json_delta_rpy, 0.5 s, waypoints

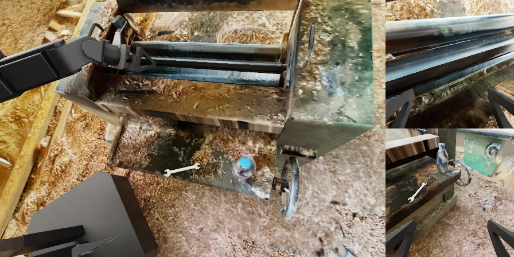R 440 -236 146, 93 -2 -37, -2 -100 0, 99. L 736 222 143, 58 -5 -82, 45 -81 37, 99. Camera 758 -264 651, -1 38 -93, 84 -51 -21

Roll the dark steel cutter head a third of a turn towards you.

{"left": {"position": {"x": -8.8, "y": -2.7, "z": 38.1}, "grip": 1.00}}
